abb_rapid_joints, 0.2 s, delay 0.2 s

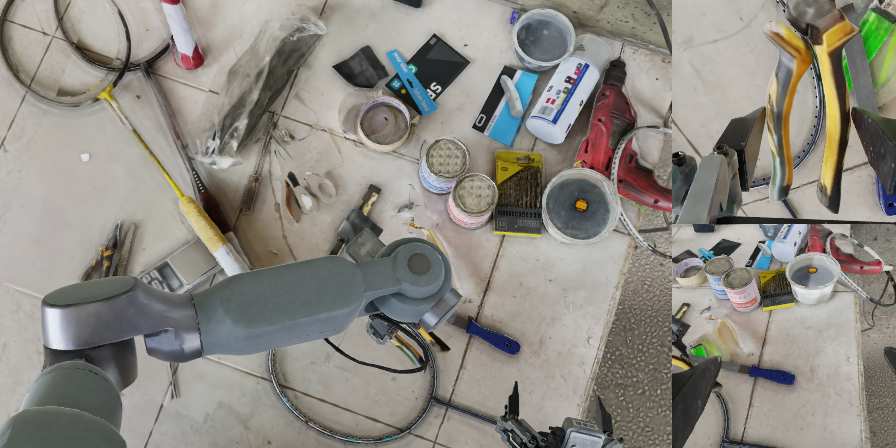R joints -115 73 27 124 12 -14 1, 294 -196 243, 80 15 -58, 16 -99 -3, 101. L joints 37 -72 35 -83 -127 -30 -77, 337 18 77, 0 -1 -100, 90 -44 0, 55. Camera 110 28 1452, 23 8 -97, 34 -94 0
T_ROB_R: MoveAbsJ [-115.3,72.8,27.4,123.9,12.3,-14.1,1.5], vmax, fine, tool0;
T_ROB_R: g_MoveTo 101.4;
T_ROB_L: MoveAbsJ [37.0,-71.9,34.8,-82.6,-126.8,-29.7,-77.2], vmax, fine, tool0;
T_ROB_L: g_MoveTo 55.1;

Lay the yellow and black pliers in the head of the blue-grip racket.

T_ROB_L: MoveAbsJ [41.3,-67.0,37.4,-90.0,-126.1,-33.7,-75.5], vmax, fine, tool0;
T_ROB_L: g_MoveTo 14.4;
